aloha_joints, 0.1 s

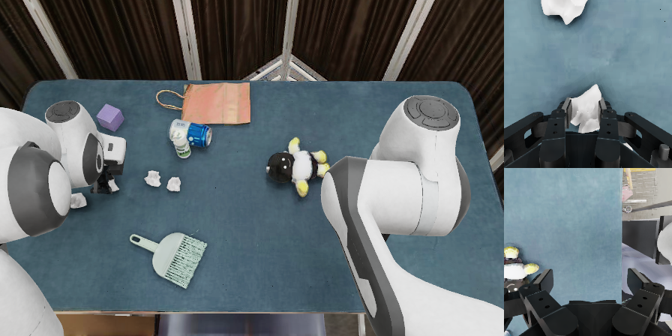R joints -1 -40 -1 -154 -1 111 45, 322 -261 304, -4 0 -100, -100 2 4, 85. L joints 13 24 -1 -133 2 156 53, 501 360 22, -3 0 -100, -100 -5 3, 30. Camera 12 -42 1079, 46 1 -89, 4 -100 1
[0.229, 0.426, -0.018, -2.317, 0.026, 2.720, 0.926, 0.35, -0.015, -0.698, -0.018, -2.684, -0.016, 1.946, 0.782, 1.00]

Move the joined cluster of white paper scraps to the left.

[0.233, 0.439, -0.021, -2.317, 0.023, 2.752, 0.931, 0.00, -0.015, -0.698, -0.018, -2.684, -0.016, 1.946, 0.782, 1.00]
